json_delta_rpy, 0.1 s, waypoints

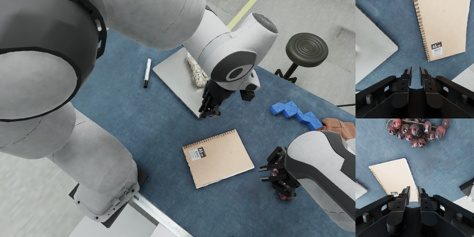R 243 -138 144, -15 36 -92, -78 -62 -11, 16. L 312 114 142, -32 16 -93, -78 -60 17, 16. Camera 0 -6 802, 34 24 -91, 57 -82 -1

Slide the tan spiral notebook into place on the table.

{"right": {"position": {"x": -16.2, "y": 18.4, "z": -38.8}, "rotation": {"roll": 2.2, "pitch": 0.2, "yaw": 5.9}, "grip": 0.07}, "left": {"position": {"x": 6.6, "y": -24.0, "z": -39.4}, "rotation": {"roll": 2.3, "pitch": 2.6, "yaw": 5.4}, "grip": 0.06}}
